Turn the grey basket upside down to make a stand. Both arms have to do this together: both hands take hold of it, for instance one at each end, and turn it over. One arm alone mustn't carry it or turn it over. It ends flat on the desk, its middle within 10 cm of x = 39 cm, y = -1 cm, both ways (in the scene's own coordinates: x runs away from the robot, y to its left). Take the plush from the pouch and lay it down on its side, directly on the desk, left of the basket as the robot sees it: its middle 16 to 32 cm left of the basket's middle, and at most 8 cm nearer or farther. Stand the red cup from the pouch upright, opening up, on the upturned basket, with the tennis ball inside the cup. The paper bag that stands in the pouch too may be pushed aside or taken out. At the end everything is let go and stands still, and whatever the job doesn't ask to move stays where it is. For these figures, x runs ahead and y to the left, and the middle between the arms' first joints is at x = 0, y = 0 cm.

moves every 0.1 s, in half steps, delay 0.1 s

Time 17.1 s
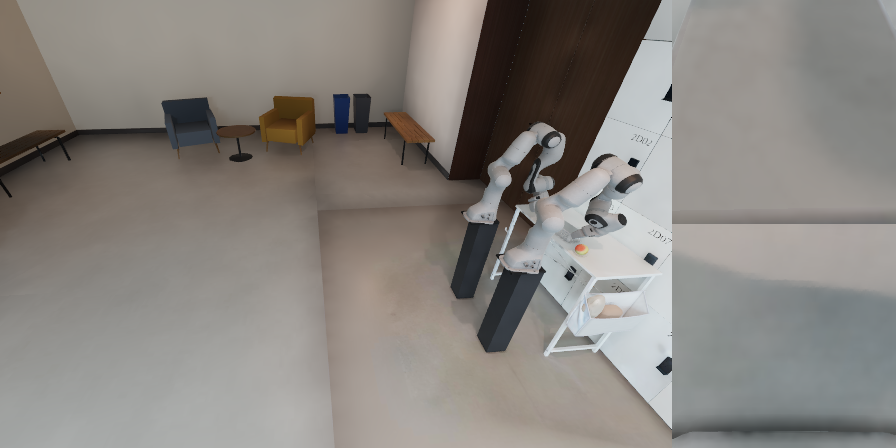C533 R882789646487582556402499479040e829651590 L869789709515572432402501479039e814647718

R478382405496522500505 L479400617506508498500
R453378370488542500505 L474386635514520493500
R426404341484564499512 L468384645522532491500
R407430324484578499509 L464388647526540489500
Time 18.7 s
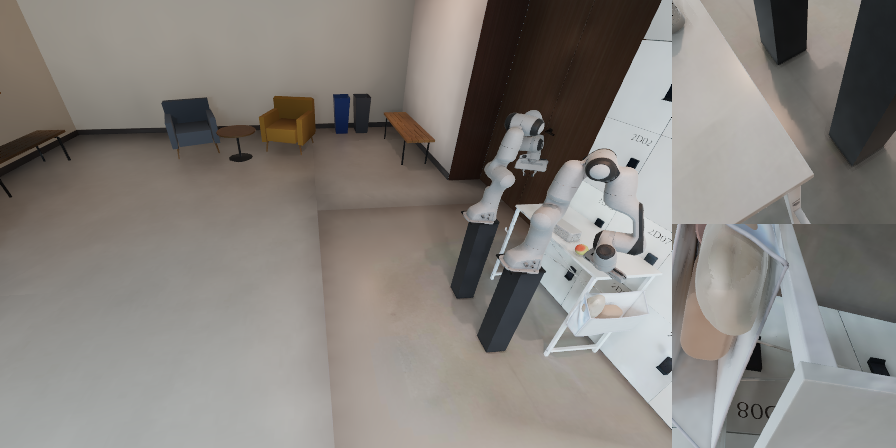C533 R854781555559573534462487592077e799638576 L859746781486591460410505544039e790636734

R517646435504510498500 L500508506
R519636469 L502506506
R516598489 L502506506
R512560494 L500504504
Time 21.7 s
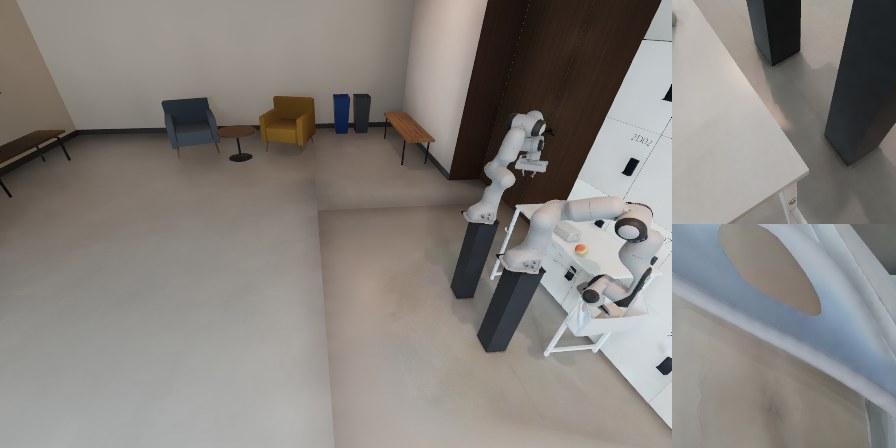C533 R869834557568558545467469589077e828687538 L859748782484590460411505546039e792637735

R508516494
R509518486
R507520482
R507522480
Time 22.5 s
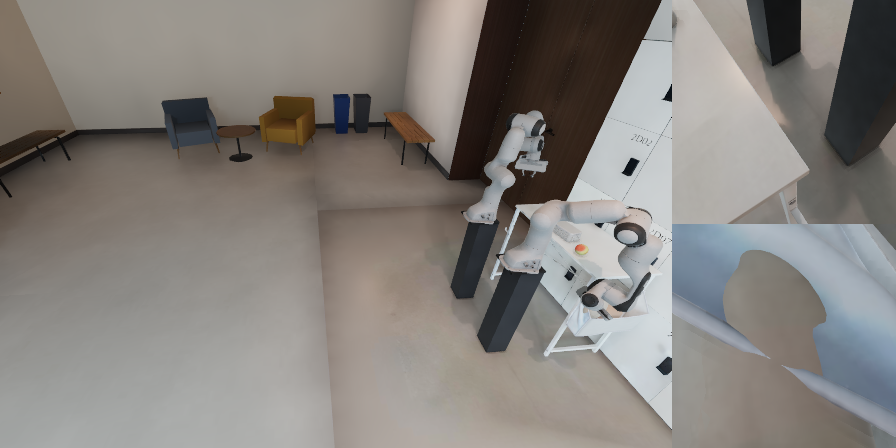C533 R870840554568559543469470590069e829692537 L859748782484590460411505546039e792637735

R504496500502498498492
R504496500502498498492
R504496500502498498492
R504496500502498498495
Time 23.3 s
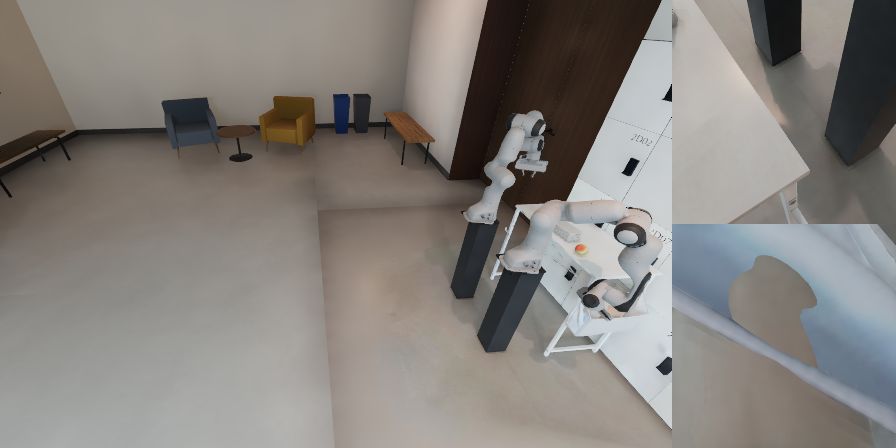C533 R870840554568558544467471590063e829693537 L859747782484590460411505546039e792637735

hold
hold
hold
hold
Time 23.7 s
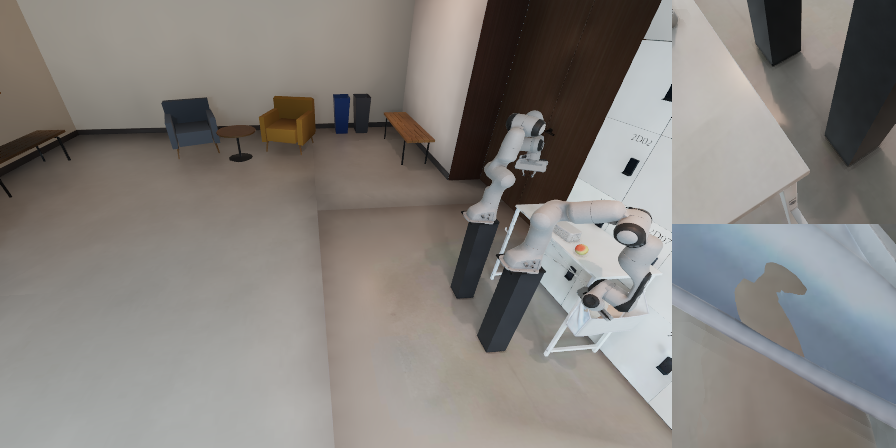C533 R870840554568558544467470590063e829692536 L859747782484590460411505546039e792637735

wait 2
R496476492
R493452484
R489404472
R483360465
R481318469
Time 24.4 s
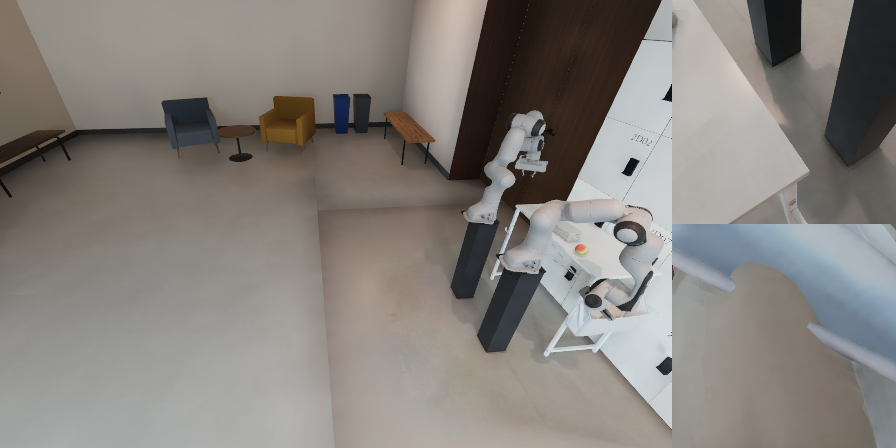C533 R870835551568558545467469589063e827688537 L859748782484590460411505546039e792637735

R483292475
R489278486492496498500
R490274500486490495500
R491276514473474487500
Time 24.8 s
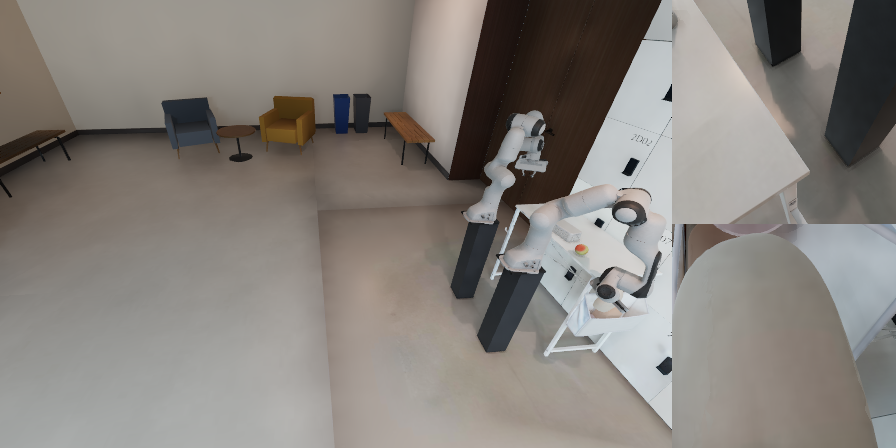C533 R871810545568558545466471589062e819666545 L859747782484590460411505546039e792637735

R493280524461460480500
R495288536447442472500
R496294544437430465500
R509316574430422459500
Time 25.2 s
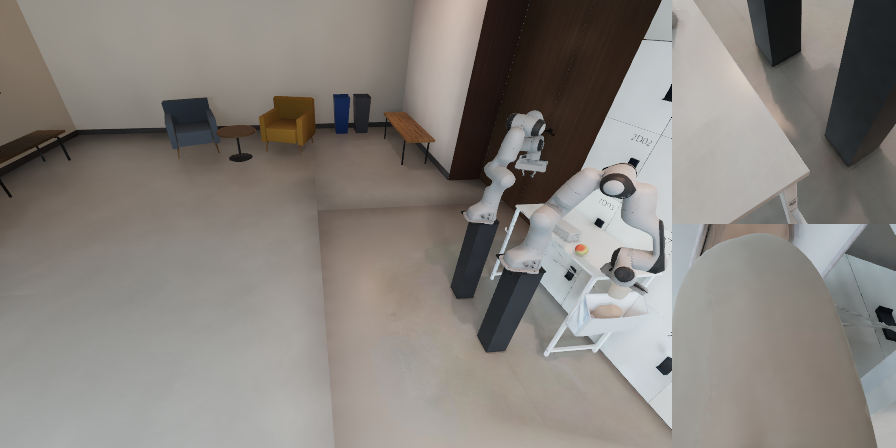C533 R872780545564560548446492584062e806645564 L859747782484590460411505546039e792637735

R522338603428418455500
R532380639428414451500
R539414664430410451500
R537448676432410449500
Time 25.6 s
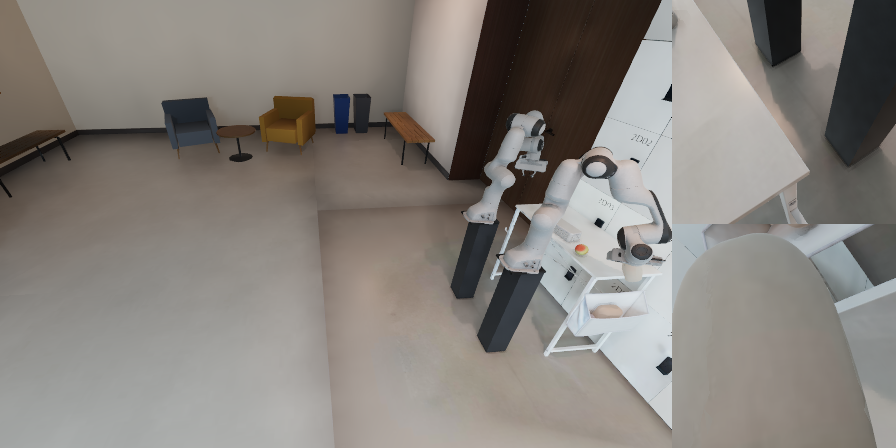C533 R879757557558563552420531551062e794635584 L859747782484590460411505546039e792637735

R535470676432410449500
R529484675436412445500
R523492675438412441500
R513496675442410440500
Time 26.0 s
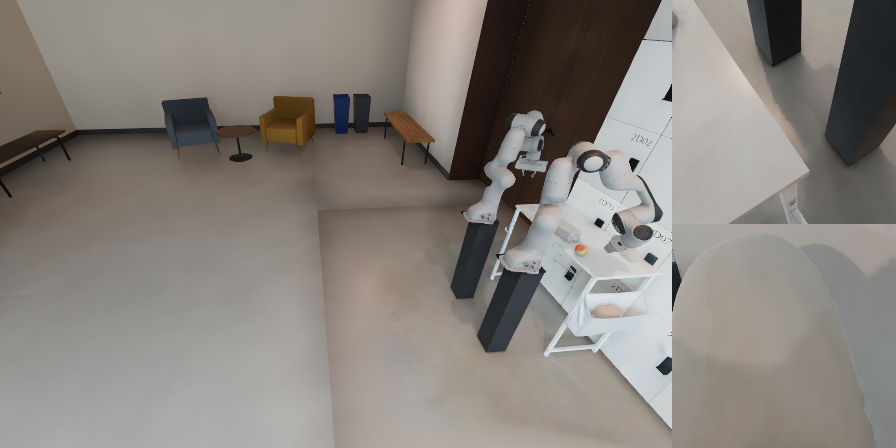C533 R886752584548567556420560497062e790633595 L859747782484590460411505546039e792637735

R507500672444410440500
R499502672446410438500
R495502672450410438500
R493502674453408436500
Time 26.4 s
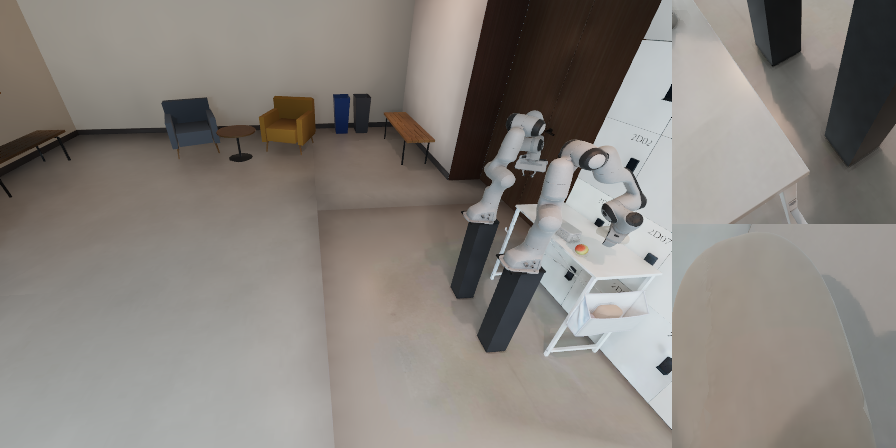C533 R888752611540570559453571447062e789633601 L859747782484590460411505546039e792637735

R495502674457406436500
R495504674461406434500
R497508674463406434500
R497514674467404435500
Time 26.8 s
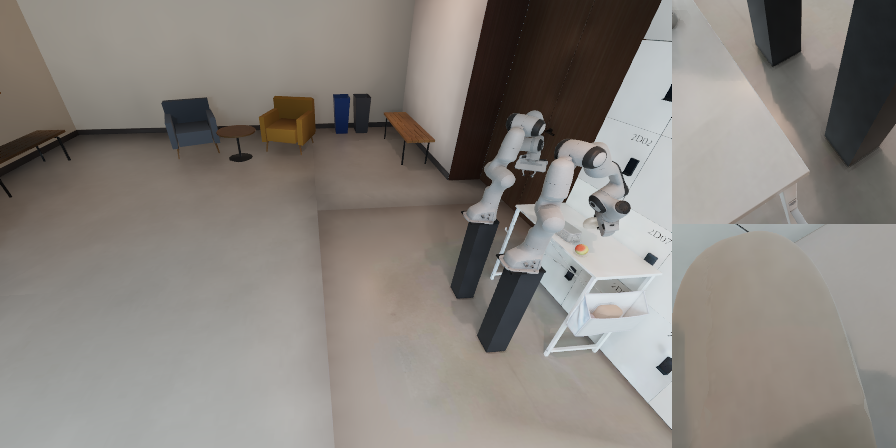C533 R885751637532572561507562422062e789633605 L859747782484590460411505546039e792637735

R497516676469404437500
R497518678473404437500
R499520680475404435500
R499520680479402435500
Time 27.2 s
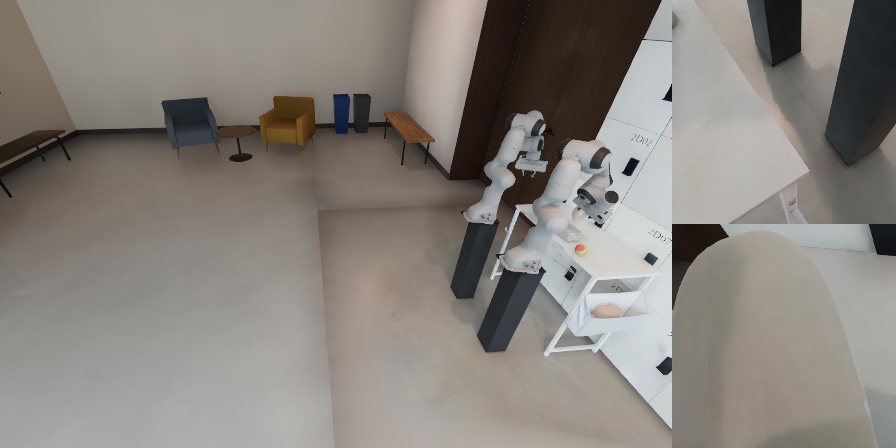C533 R883751663524574563562539432062e795635607 L859747782484590460411505546039e792637735

R499522680479402435500
R499526682483404437500
R500532686485406437500
R500546690488420445500
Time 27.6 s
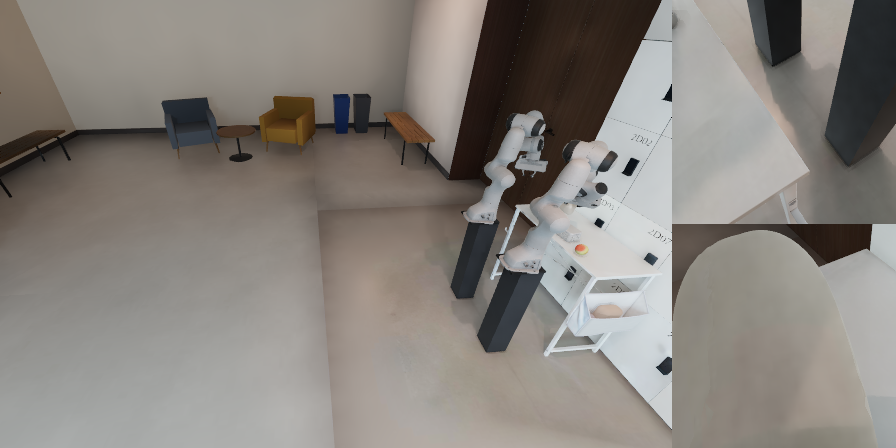C533 R881752689515574566595507470062e807639610 L859747782484590460411505546039e792637735

R500560692492432454500
R501592676495454470500
R504620658497472480500
R509640612498486490500
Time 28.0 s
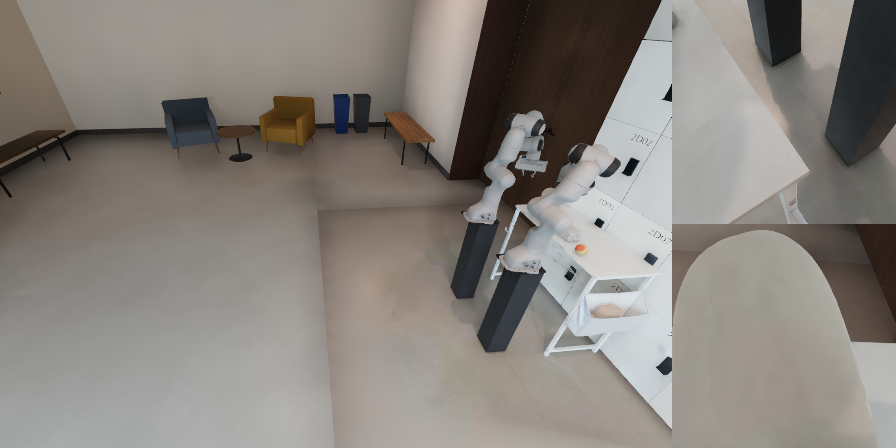C533 R879755712509574567599487501062e820647616 L859747782484590460411505546039e792637735

R513650575498494494500
R514634541
R513612525
R507580518
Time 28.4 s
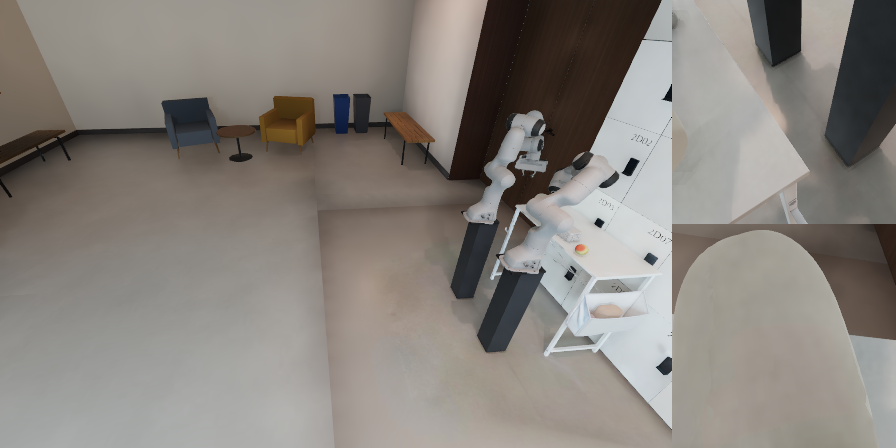C533 R879775725508575566598483507062e836665624 L859747782484590460411505546039e792637735

R503558514
R500542512
R494534510
R490528508
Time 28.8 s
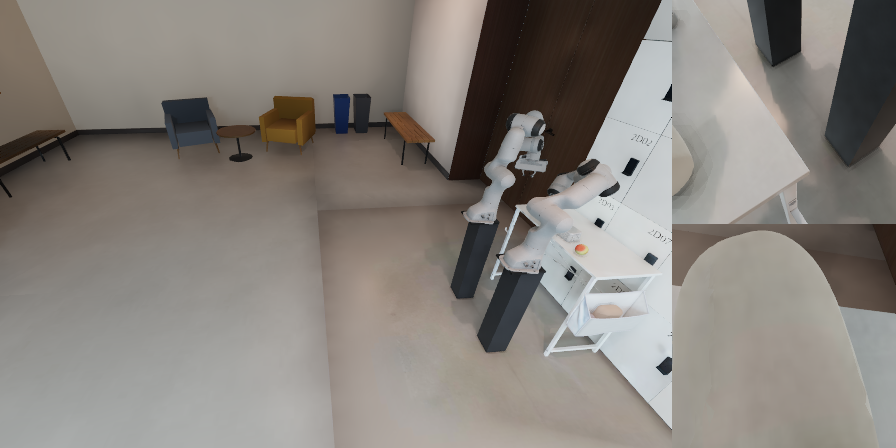C533 R881782726509574567598482506062e844675623 L859747782484590460411505546039e792637735

R488524506
R486524503
R486522503
R484522501
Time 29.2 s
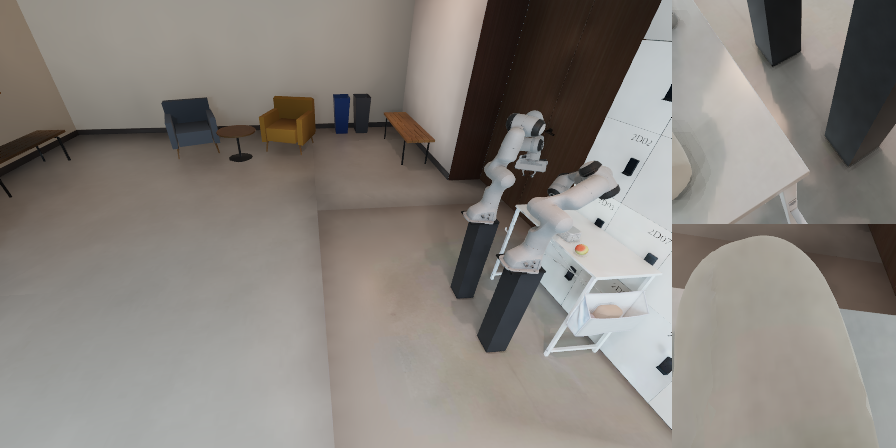C533 R882783727510573567598482506062e846677623 L859747782484590460411505546039e792637735

R484522501
R484522501
R484520499
R486520497
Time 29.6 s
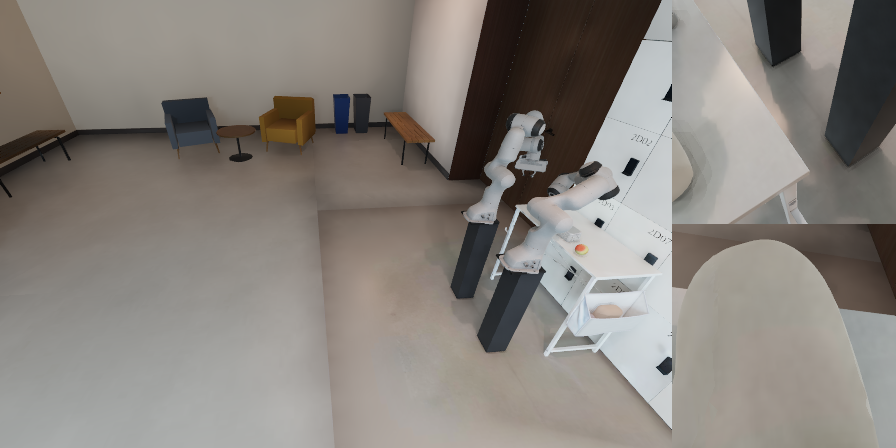C533 R882783727510573567598481505061e846678623 L859747782484590460411505546039e792637735

R486520497
R486520497
R486520497498496502517
R488520498498496502517
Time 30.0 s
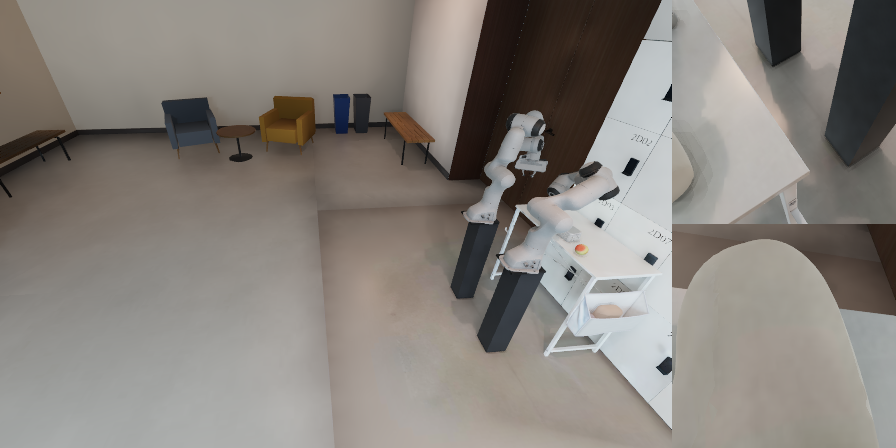C533 R882783727510573567598481505064e846679623 L859747782484590460411505546039e792637735

R488518498498496500511
R494506500
R500496500
R500494500
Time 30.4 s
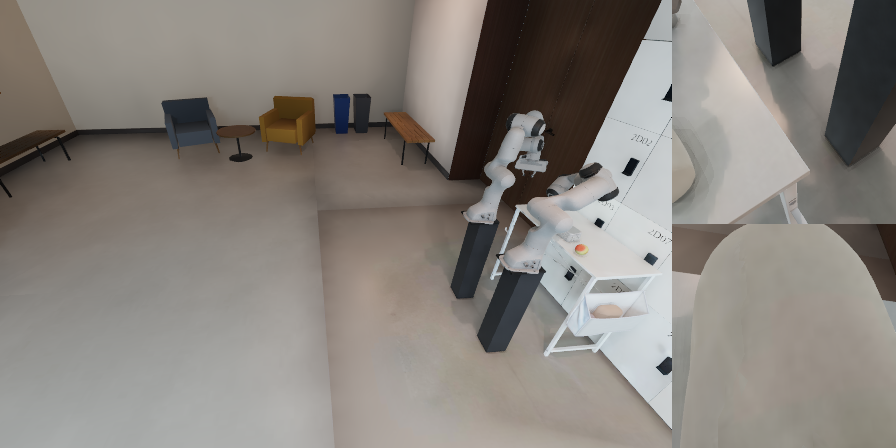C533 R880786727509574567598482507077e847680623 L859747782484590460411505546039e792637735

R500496500
R500496500
R500486492
R499478484
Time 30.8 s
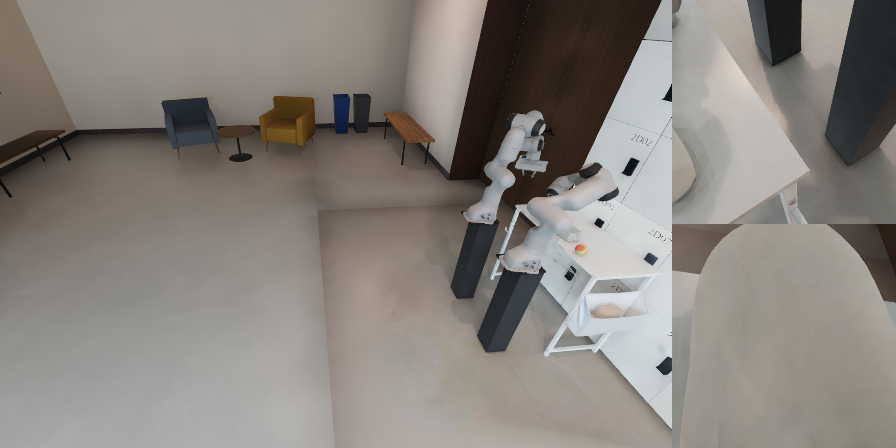C533 R880786727509574567598482507077e847680623 L859747782484590460411505546039e792637735

R498444462
R496412442
R500378402
R501354370
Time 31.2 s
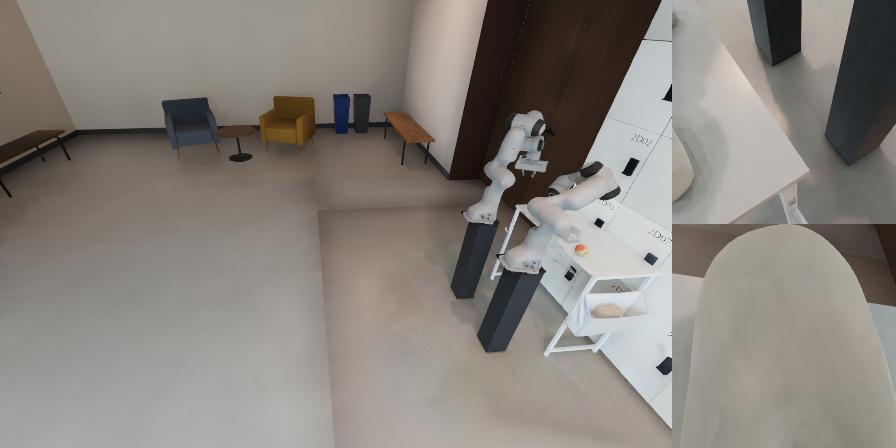C533 R881782724510574567598481507077e845675620 L859748782484590460411505546039e792637735

R505366330496502504500
R504388300492502506500
R501422282486500509495
R497448276482500511495
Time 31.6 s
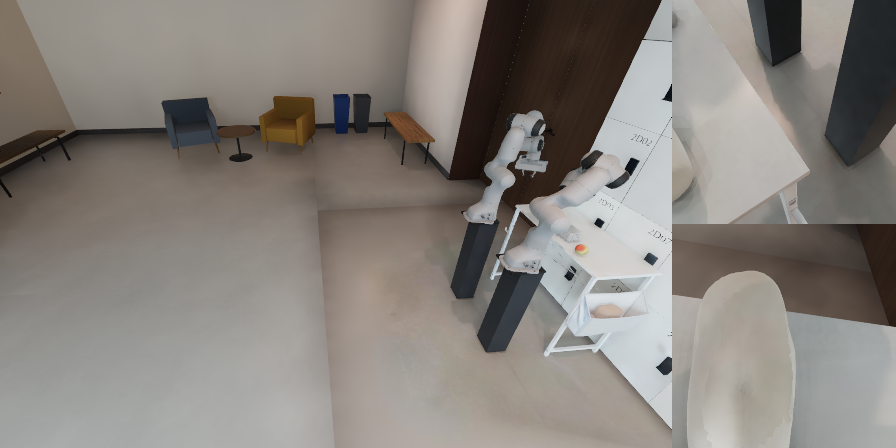C533 R885765710511572568598480506077e834657611 L859748782484590460411505546039e792637735

R493466276477500513492
R491472279477500513492
R491476283477502515492
R491478285477502515494
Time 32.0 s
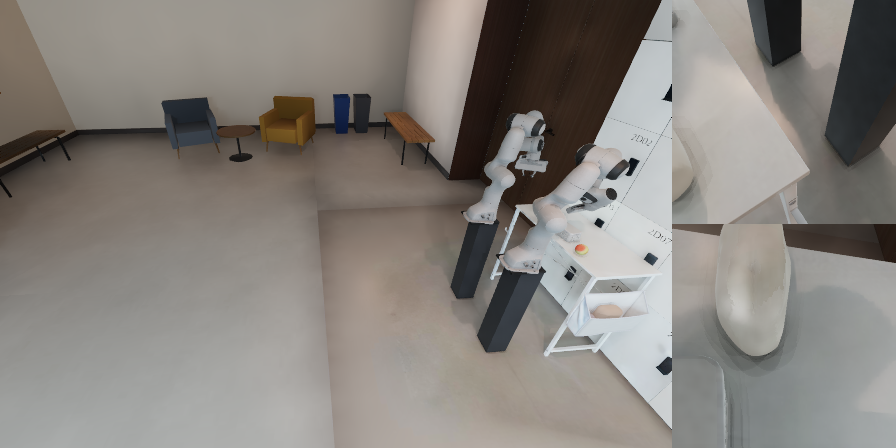C533 R889760675507577563598483509057e816642602 L859748782484590460411505546039e792637735

R491482289479502515492
R490486293479504513492
R488492295479504513492
R488496297481504515492
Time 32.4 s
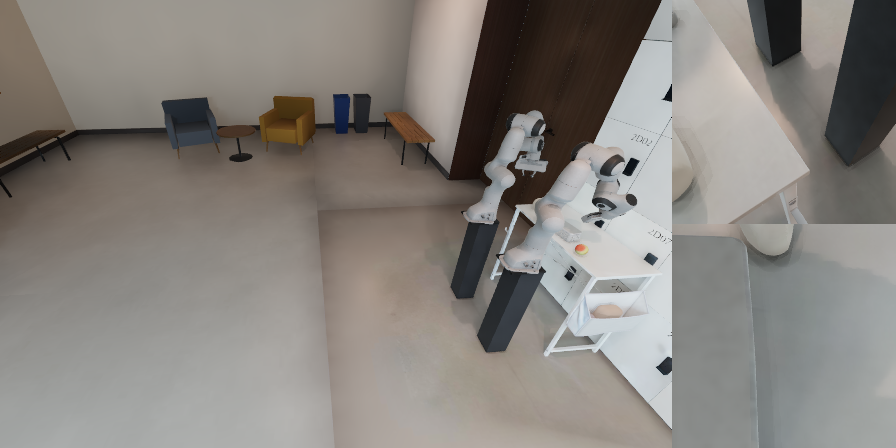C533 R891759645505583556599488510043e807638599 L859748782484590460411505546039e792637735

R488500301481502515492
R490502301481502515492
R490508303483502513492
R492510308483502513496
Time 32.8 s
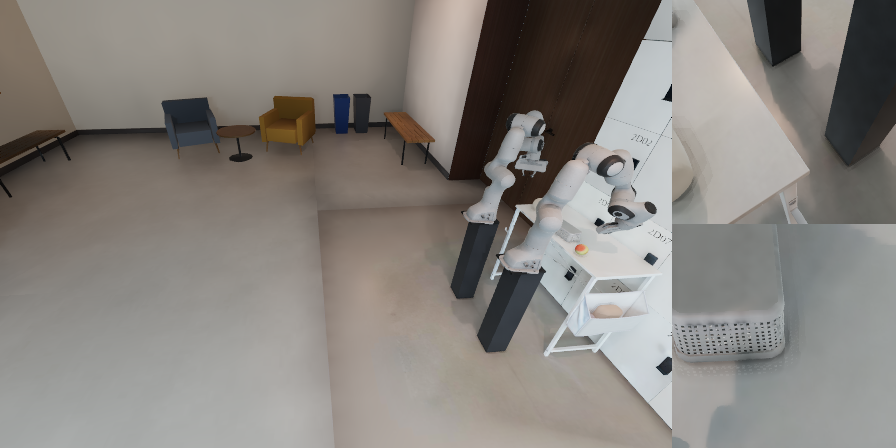C533 R892761615501588548599493511020e805637593 L859748782484590460411505546039e792637735

R494516310485502513492
R498524312485502513492
R498538312487502514500
R496550314487500514494
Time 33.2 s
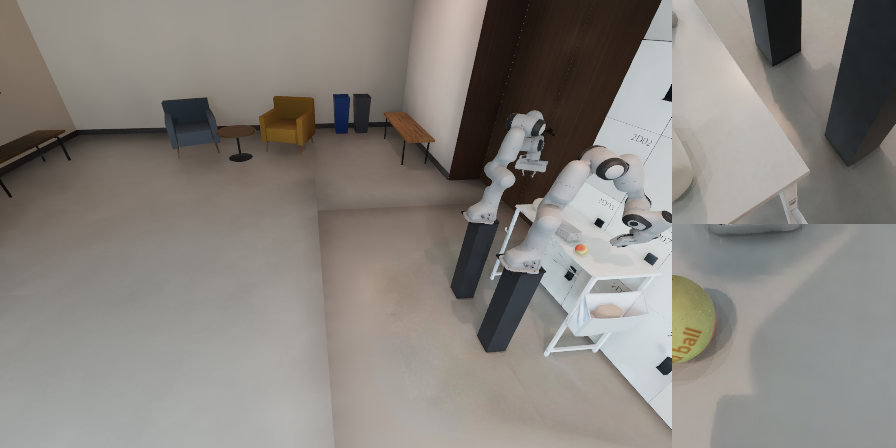C533 R892764587499592540599497510013e807638586 L859748782484590460411505546039e792637735

R491564317489500514500
R489576319491500514500
R485592329494502512500
R483606335496502510500
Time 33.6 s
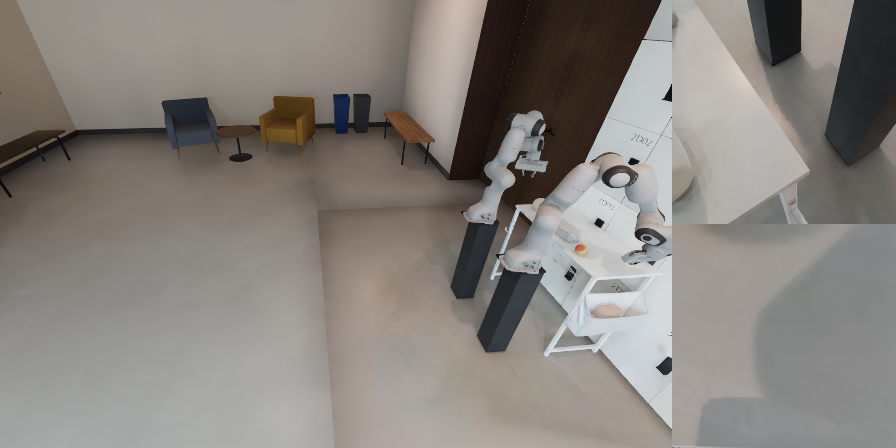C533 R891771563496594534600501510009e812642577 L859748782484590460411505546039e792637735

R482628351498502506500
R481646365
R486654395
R489654419
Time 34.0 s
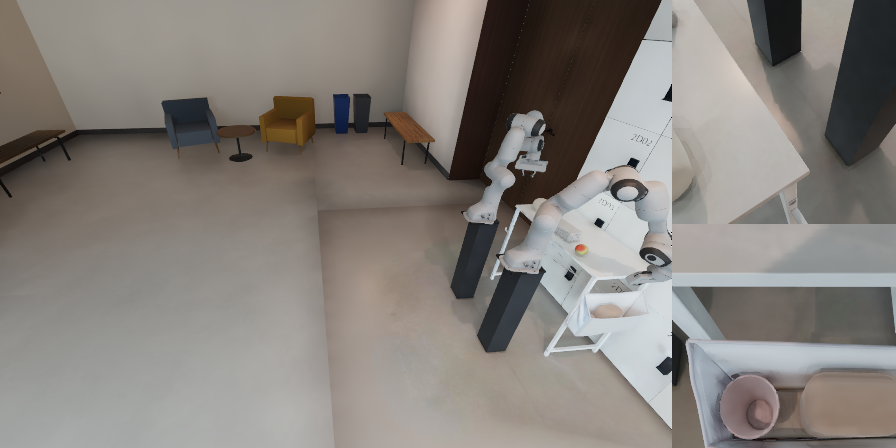C533 R887791540494594533600503509009e822654563 L859748782484590460411505546039e792637735

R496632448
R501608464
R503564474
R505528476
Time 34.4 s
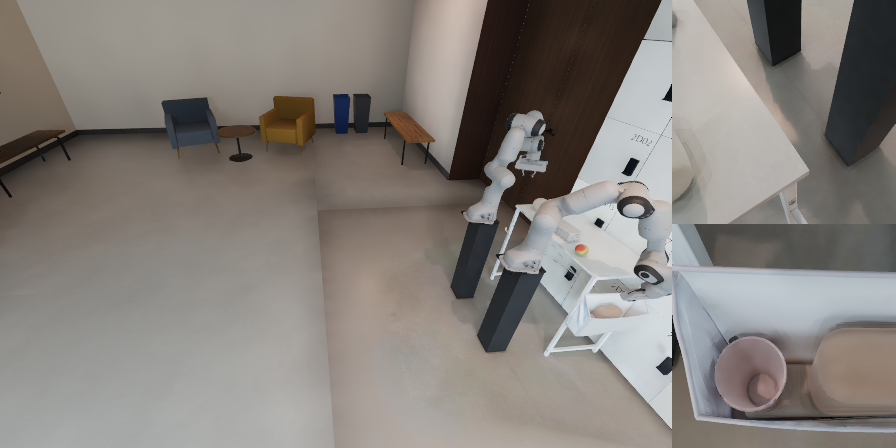C533 R885811534494594534600503509009e830668553 L859748782484590460411505546039e792637735

R503504476
R501490476
R497488480
R495490482
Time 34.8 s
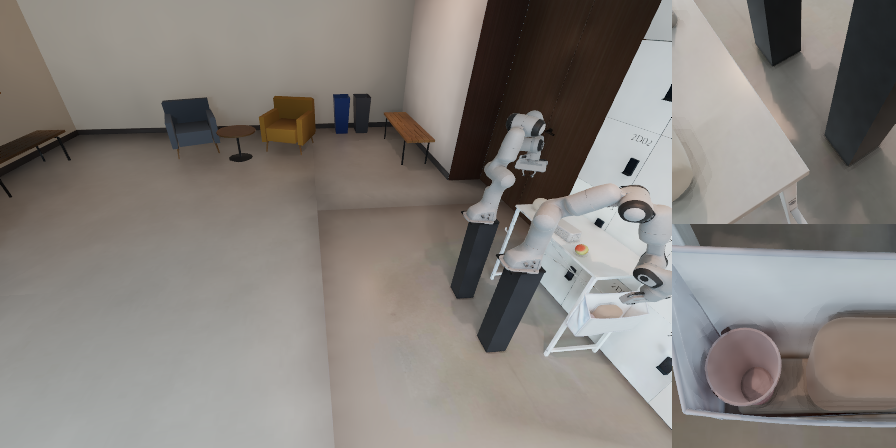C533 R887814533494594534600503509009e831671552 L859748782484590460411505546039e792637735

R493490486
R492492490
R494492496
R496492500
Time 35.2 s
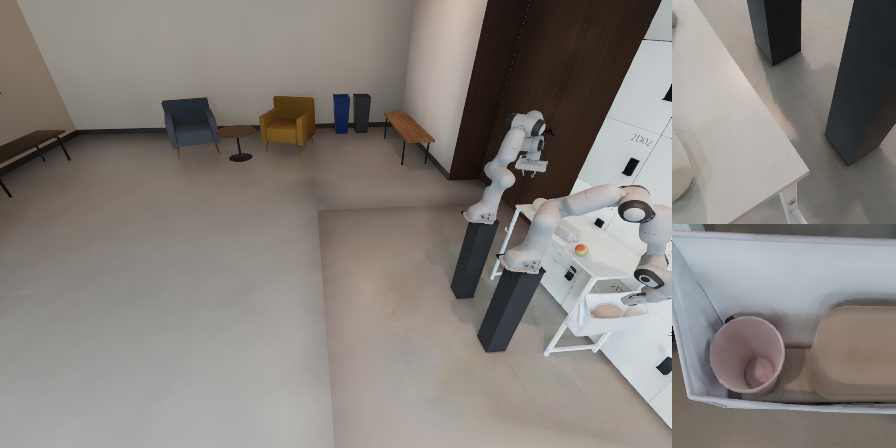C533 R886814531494594532599503510009e831671551 L859748782484590460411505546039e792637735

R498492504
R498494504
R498496504
R498498504
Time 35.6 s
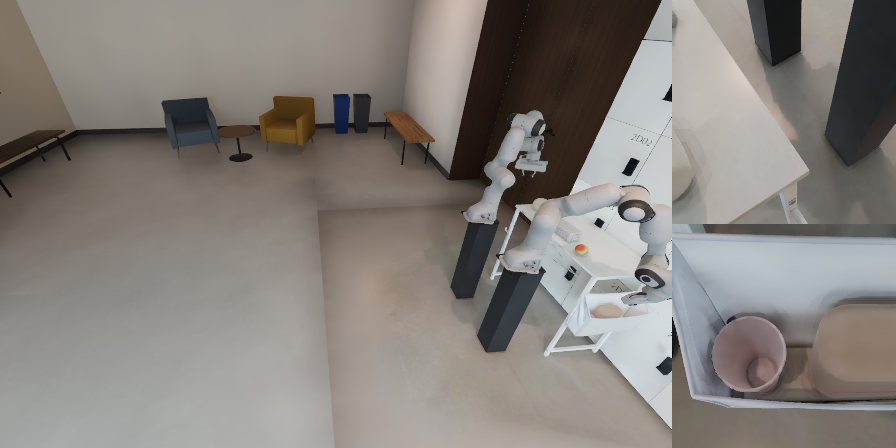C533 R886813531493594532600504509009e831671552 L859748782484590460411505546039e792637735

R498500504
hold
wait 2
R495542520512498502500
R493584536524498503500
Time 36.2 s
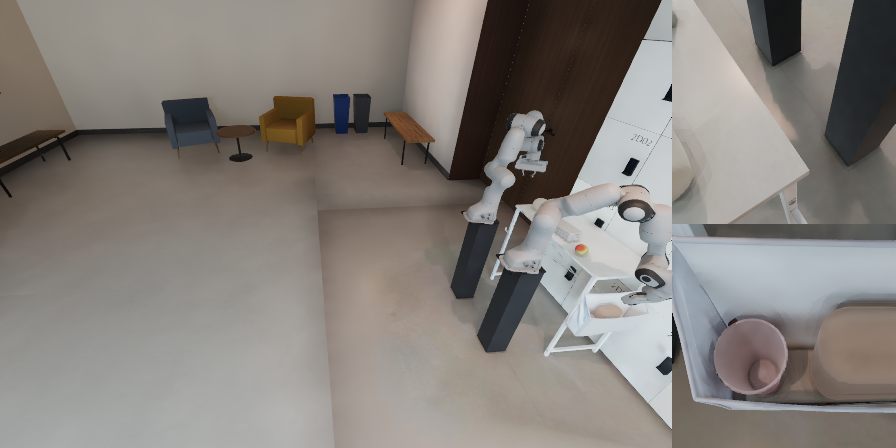C533 R886813531493594533599505509009e831672551 L859748782484590460411505546039e792637735

R490634556542500502500
R493672564556500500500
R499694566554502498500
R505702566548504494500
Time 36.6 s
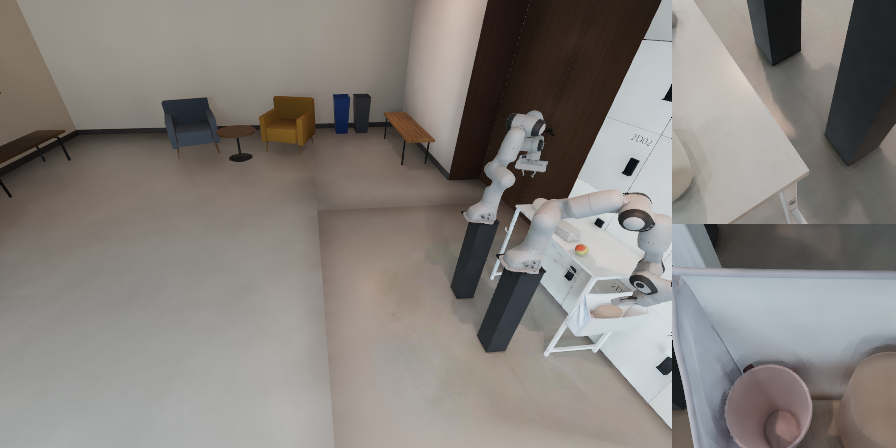C533 R881827540486587548599509512009e833682546 L859748782484590460411505546039e792637735

R513684565532506491500
R517662567520504491500
R522628557512504490500
R524604547506504490500
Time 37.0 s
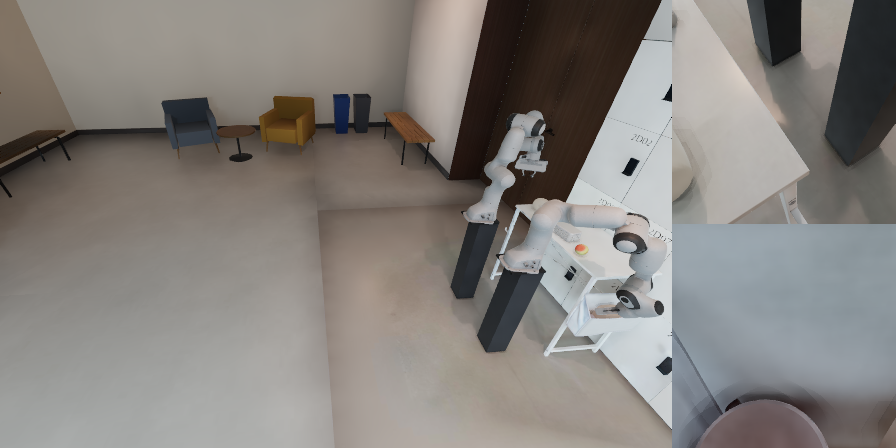C533 R878849550485578560599509512009e835703539 L859748782484590460411505546039e792637735

R525570527502504490500
R526546511500504490500
R526530501498504490500
R524520497498504490500
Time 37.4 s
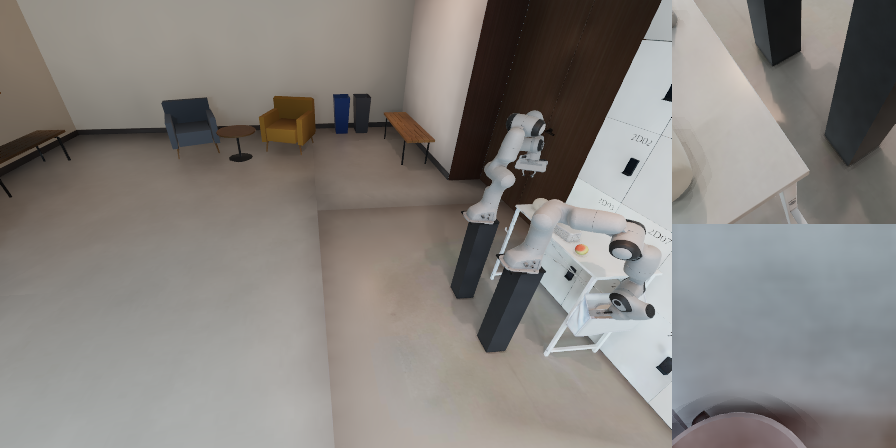C533 R878859556486577563599508512009e836714539 L859748782484590460411505546039e792637735

R528518497498502492500
R532516501500502492500
R546516504500502492500
R558514506500504494500
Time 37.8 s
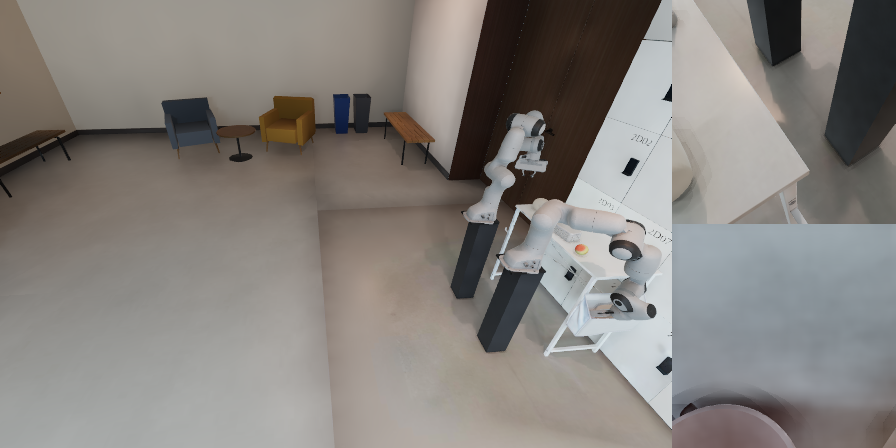C533 R880859556487577562599507512009e837714540 L859748782484590460411505546039e792637735

R578506507502504494500
R592500508502504496500
R612490509
R624482507
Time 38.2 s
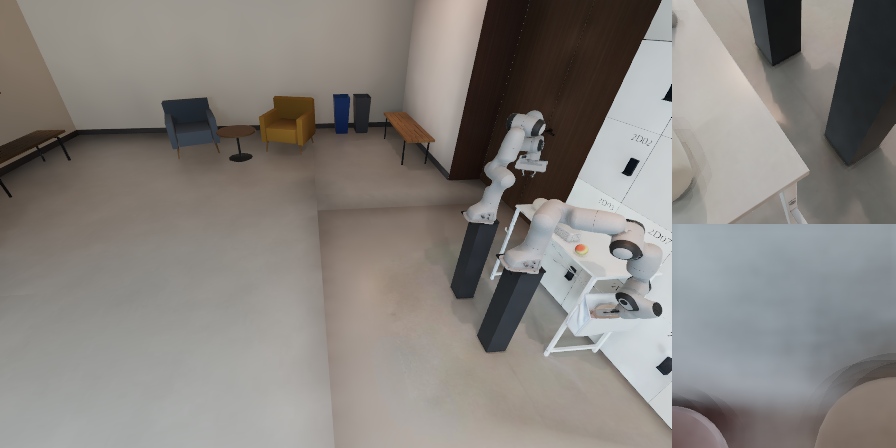C533 R889857556488578562599505513009e839715542 L859748782484590460411505546039e792637735

R634488509
R636496512
R630510513
R624520511
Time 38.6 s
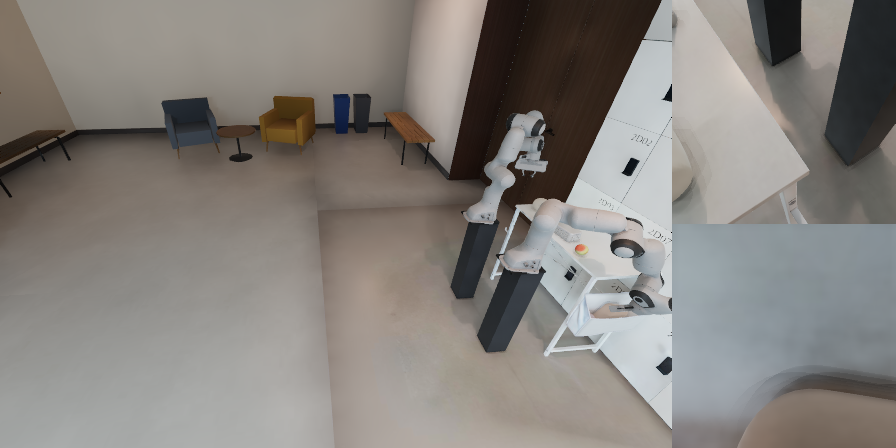C533 R904851557488578561599505513008e843716547 L859748782484590460411505546039e792637735

R608530506
R594536502
R559514478
R528488457
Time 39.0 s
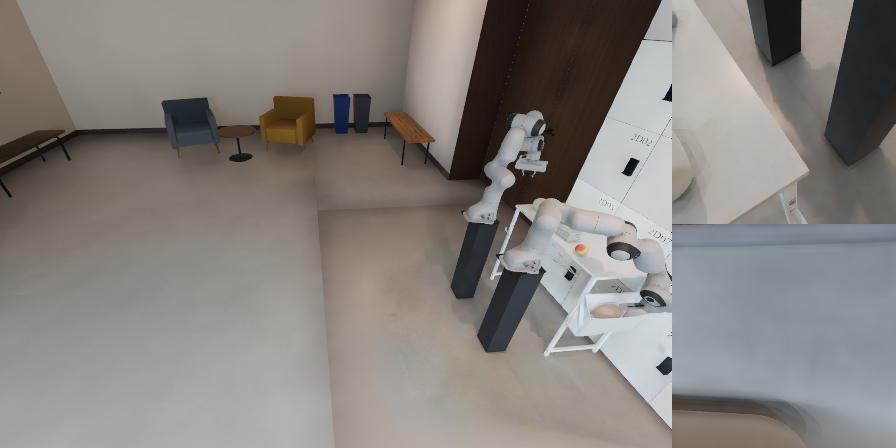C533 R921850559488578562599505512008e846724553 L859748782484590460411505546039e792637735

R477454431498502498536
R437426413492502500536
R400408406486498501540e472338449
R374396409478496501536
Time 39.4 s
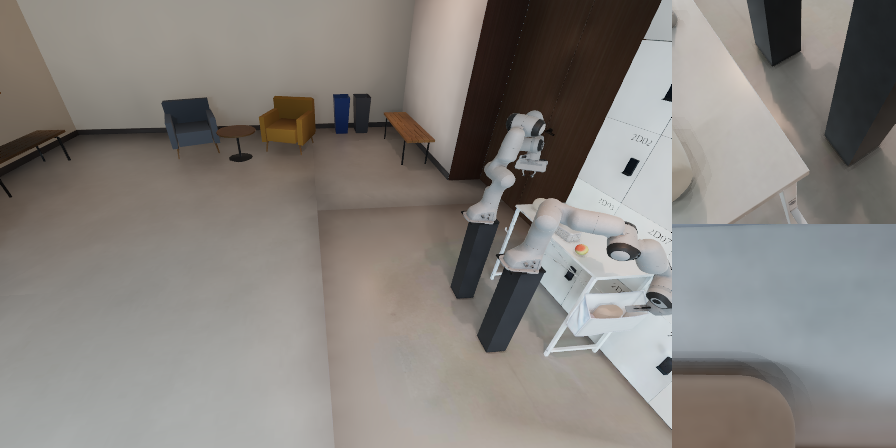C533 R920845550489579560599506511047e845722551 L859748782484590460411505546039e792637735

R363398422476494501526
R360404438476494501508
R376422457480494499500
R391436468484494497500
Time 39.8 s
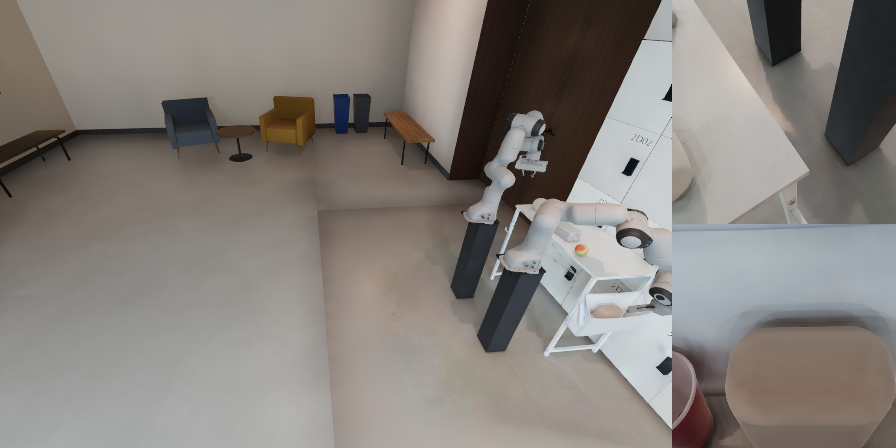C533 R904832536486585551599510510079e840700546 L859748782484590460411505546039e792637735

R427460485490494498500
R454478496494496496500
R478494503496496496500
R492502504498496494500
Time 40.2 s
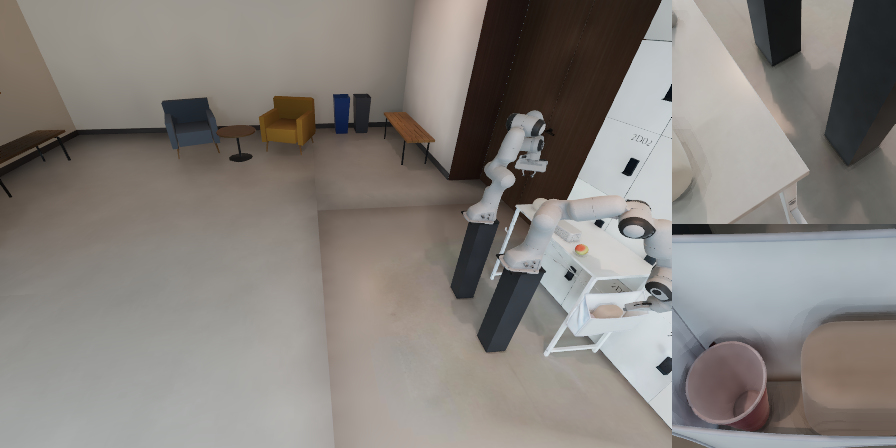C533 R894825532485587547599512511078e836688546 L859748782484590460411505546039e792637735

R496506502498496494500
R500506500498496494500
R500504498498498494500
hold
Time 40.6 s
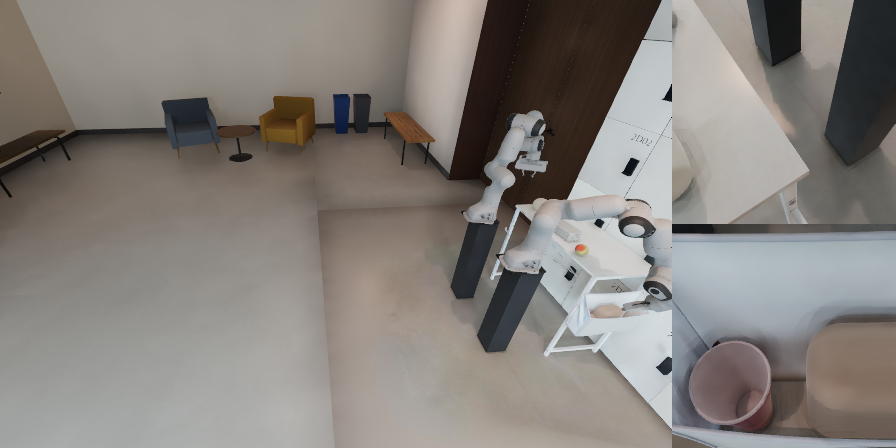C533 R893825533485587546599511512078e836687546 L859748782484590460411505546039e792637735

hold
hold
hold
hold
